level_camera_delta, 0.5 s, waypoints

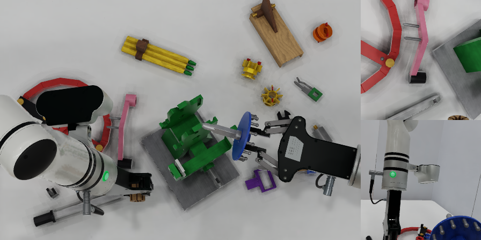R 102 735 175, -94 18 29, 26 -19 95, 17. L -69 848 122, 30 95 -2, 95 -30 3, 23. Camera 935, 0 96 27, 100 0 0

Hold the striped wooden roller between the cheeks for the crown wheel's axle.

R491553458439546531483 L562414580504449497477
